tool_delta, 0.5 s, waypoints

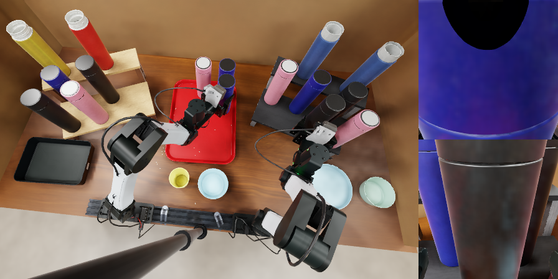R 394 668 305, 48 12 87, 88 1 -48, 92. L 74 703 457, 65 6 76, 76 0 -65, 64. Camera 866, 1 94 34, 100 -2 0

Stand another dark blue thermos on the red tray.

R515501534501505499501 L482500499500497499459
